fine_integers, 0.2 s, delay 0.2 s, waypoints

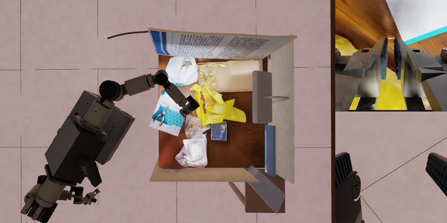R 364 -436 -262, 23 -3 -97, -2 -100 3, 76. L 627 630 30, 8 32 -94, -98 22 0, 7. Base. Head 47 62. Camera 563 513 1989, -3 -1 -100, 85 52 -3
36448,-43644,-26209,30919,-300,3553,7560,62673,63036,2987,-17920,22329,2977,744,0,0,0,8199,10810

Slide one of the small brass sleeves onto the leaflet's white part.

36410,-43645,-26242,30919,-300,3539,7560,58208,61748,3302,-17865,22399,2989,544,0,0,-1,8161,10809
